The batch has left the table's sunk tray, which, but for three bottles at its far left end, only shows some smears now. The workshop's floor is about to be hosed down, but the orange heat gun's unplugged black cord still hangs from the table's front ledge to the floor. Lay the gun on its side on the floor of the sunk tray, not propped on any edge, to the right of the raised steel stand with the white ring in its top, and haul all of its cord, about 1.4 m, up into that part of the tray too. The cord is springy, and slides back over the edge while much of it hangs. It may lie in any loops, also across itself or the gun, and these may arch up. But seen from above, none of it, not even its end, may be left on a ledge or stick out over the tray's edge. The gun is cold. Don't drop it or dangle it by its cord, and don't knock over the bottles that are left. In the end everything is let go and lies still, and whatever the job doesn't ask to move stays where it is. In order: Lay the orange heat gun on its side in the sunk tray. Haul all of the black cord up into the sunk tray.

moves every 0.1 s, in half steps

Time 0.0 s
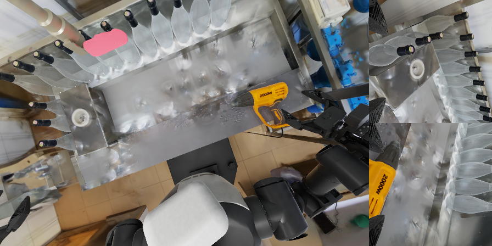C584 R580669277447559561575499566093e599680181 L344633199514558580598502482093e388643111

R502502501500498496500e503498499
R505506504500494485500e512488496
R508514507501486470500e525476493
R509520510502478458500e534466490
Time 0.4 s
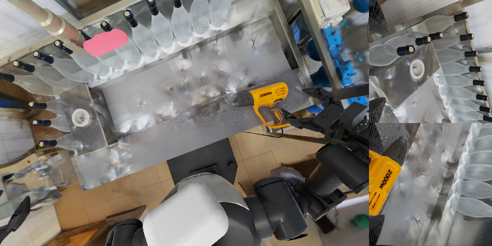C584 R581670278452565558569487571093e602677181 L344633199514558580598502482093e388643111

R507526509500472451500e543456489
R503532510499466444500e550446494
R496538509498458439500e551438497
R486542507498450439500e551436501
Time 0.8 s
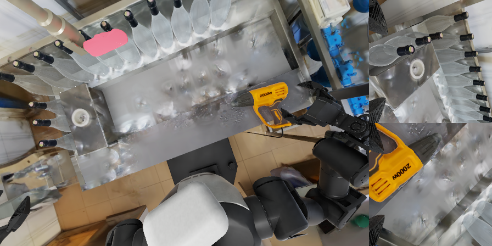C584 R581675281468581549538463585093e611666180 L344633199514558580598502482093e388643111

R478548502497448443500e547434506
R471552497497446449500e541436510
R463554490494446455500e535442514
R466554482493450463500e529448518
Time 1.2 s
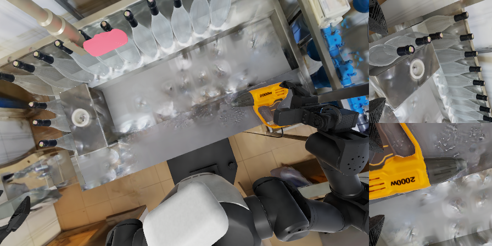C584 R575685280482590539489459591093e619655182 L344633199514558580598502482093e388643111

R467548480492456471500e522456515
R477538482494466478500e516468513
R486524488496480488500e510482508
R494512493497492497500e504492501
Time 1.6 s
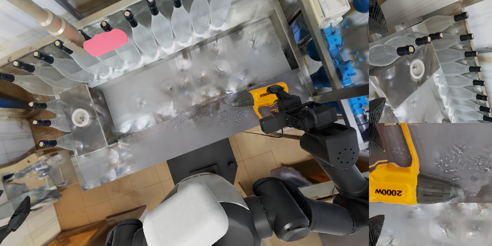C584 R571691277487594533466465587093e622649184 L344633199514558580598502482093e388643111

R499504497
hold
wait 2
R500502500
R499504502
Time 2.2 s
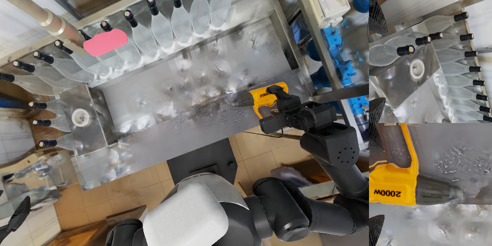C584 R570691277487594532466465587093e622649184 L344633199514558580598502482093e388643111

R499506502
R500506500
R500506500e507484499
R499506502e507482499
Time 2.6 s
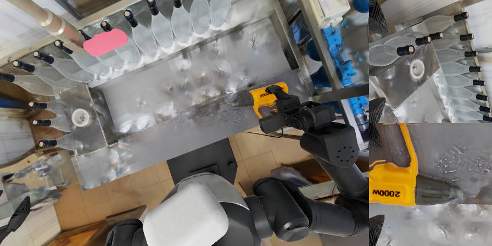C584 R570693278486594532466465587093e622647184 L344633199514558580598502482093e388643111

R500506500
R498506499501498498500
R498506499
R498506499
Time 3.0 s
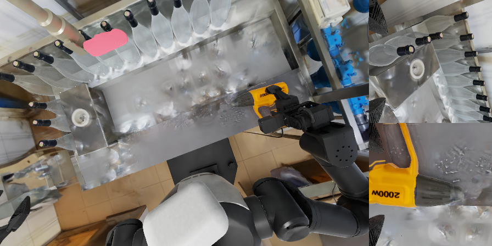C584 R570694278487594532465465587093e623646184 L344633199514558580598502482093e388643111

R497504501
R497504501
R497506501
R500506500
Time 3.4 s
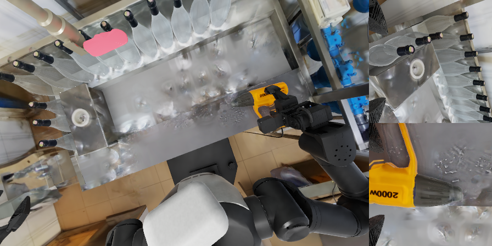C584 R570694278487594532465465587093e623646184 L344633199514558580598502482093e388643111

R500506500
R500506500
R500506500500498500500
R499506502
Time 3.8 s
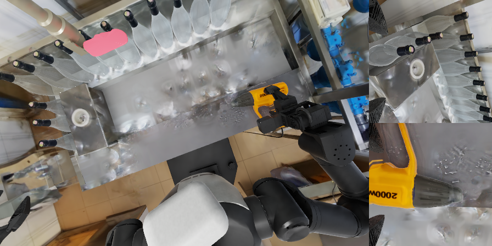C584 R570695278487594533464465586093e623646184 L344633199514558580598502482093e388643111

R499506502
R498506499
R500506500
R500506500
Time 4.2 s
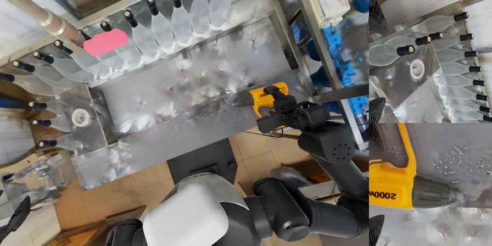C584 R570696278486594532464465586093e623646184 L344633199514558580598502482093e388643111

R500506500
R497506501
R499506502500498500500
R500506500
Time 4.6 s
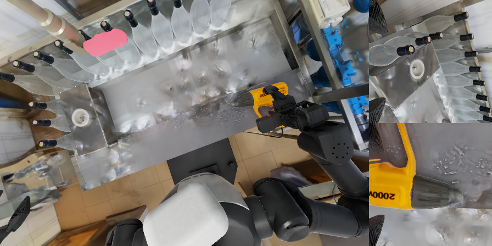C584 R569697278486594532463465586093e623646184 L344633199514558580598502482093e388643111

R500506500
R498506499
R500506500
R500506500
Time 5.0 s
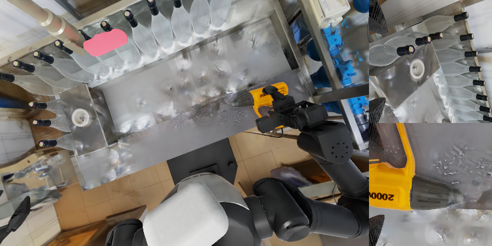C584 R569698278486594532463465586093e623646184 L344633199514558580598502482093e388643111

R499506502
R499506502500498500500
R499506502
R500506500
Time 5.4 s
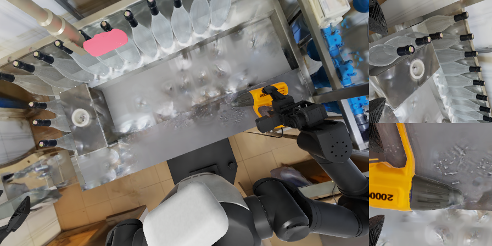C584 R569699279486594532463465586093e623646184 L344633199514558580598502482093e388643111

R498506499
R499506502
R499506502
R499506502
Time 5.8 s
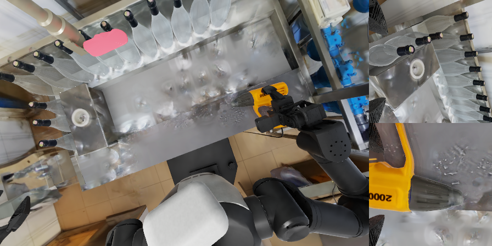C584 R569700279486594532463465586093e623646185 L344633199514558580598502482093e388643111

R499506502
R499506502
R500504500
R500504500
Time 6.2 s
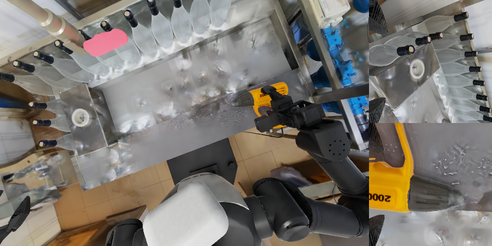C584 R569701279486594532463465586093e623646185 L344633199514558580598502482093e388643111

R499506502
R499506502
R499506502
R499506502
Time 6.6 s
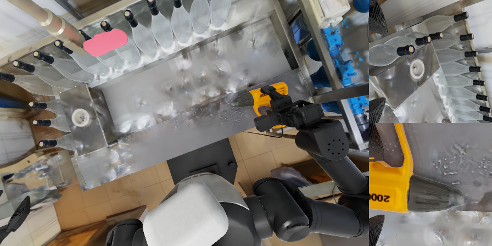C584 R569702279486594532463465586093e623646185 L344633199514558580598502482093e388643111

R499506502
R499506502
R499506502
R500506500
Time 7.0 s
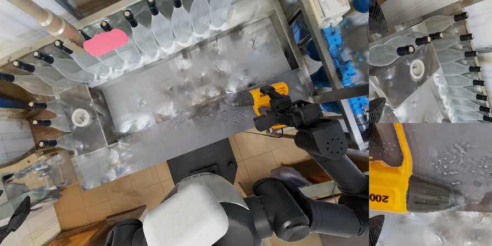C584 R569703280486594532463465586093e623646186 L344633199514558580598502482093e388643111

R500506500
R499506502
R499506502
R499504502
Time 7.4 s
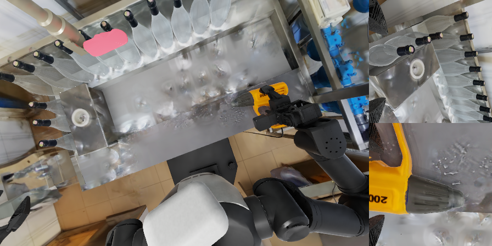C584 R568704280486594532463465586093e623645186 L344633199514558580598502482093e388643111

R499504502
R499506504
R499506504
R499504502
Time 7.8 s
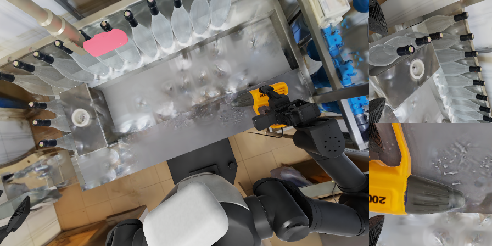C584 R568705280486594532463465586093e623645187 L344633199514558580598502482093e388643111

R499504502
R499504504
R499504504
R499504504
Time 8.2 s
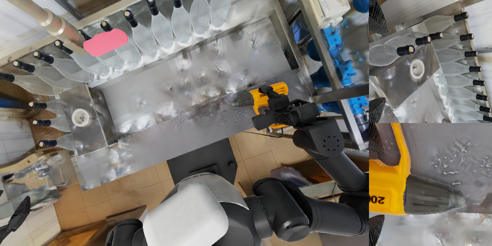C584 R568705281486594532463465586093e624645187 L344633199514558580598502482093e388643111

R499504504
R499504504
R500504504
R500504504
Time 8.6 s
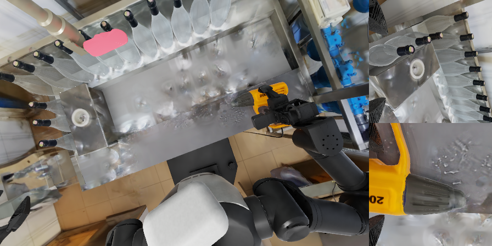C584 R568706281486594532463465586093e624645188 L344633199514558580598502482093e388643111

R499504504
R497504503
R499504504
R499504504
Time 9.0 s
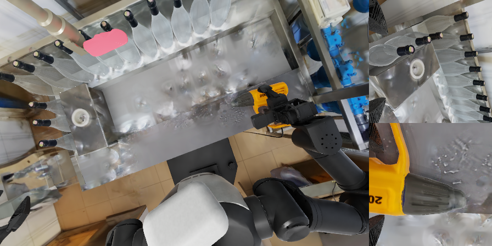C584 R568707282486594532463465586093e624645188 L344633199514558580598502482093e388643111

R499504504
R499504504
R499504504
R499504504
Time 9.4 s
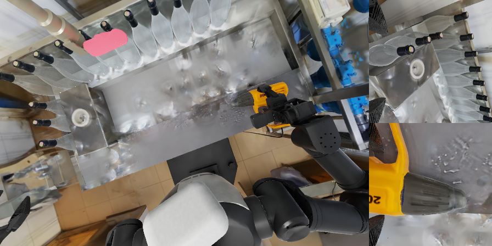C584 R567708282486594532463465586093e624645189 L344633199514558580598502482093e388643111

R499504502
R500504504
R499504504
R499506504
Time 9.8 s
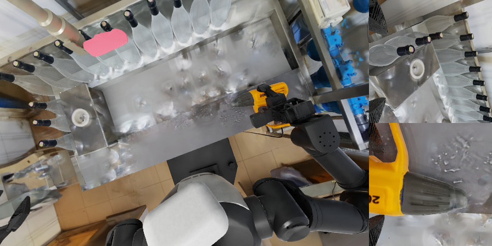C584 R567709283486594532463465586093e624645190 L344633199514558580598502482093e388643111

R499506502
R499506502
R499506502
R499506502
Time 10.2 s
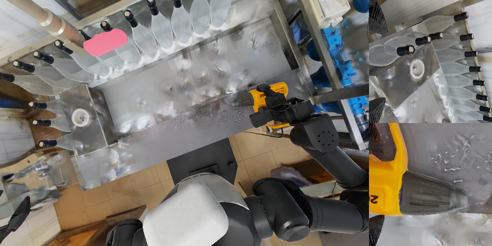C584 R567710283486593533463464586093e624645190 L344633199514558580598502482093e388643111

R499506502
R499506502
R497504501
R497504501
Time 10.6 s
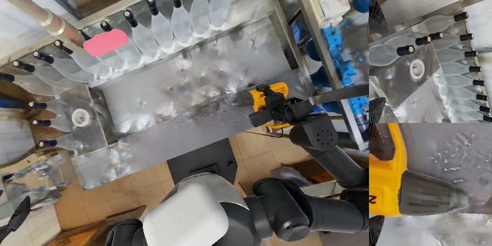C584 R567711283486594532463465586093e624645191 L344633199514558580598502482093e388643111

R499506502
R499506504
R499504504
R499504502
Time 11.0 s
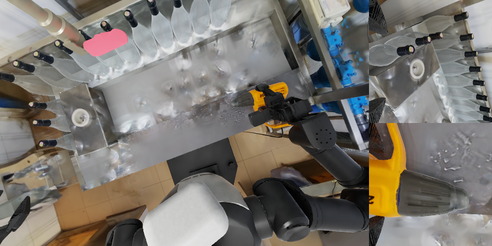C584 R567711284486594532463465586093e624644192 L344633199514558580598502482093e388643111

R499504502
R499506502
R499506504
R499504504
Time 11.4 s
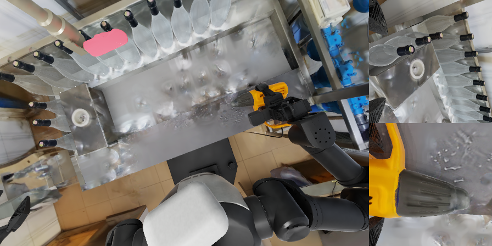C584 R567712284486594532463465586093e624644192 L344633199514558580598502482093e388643111

R499504502
R499504502
R499504502
R499504504
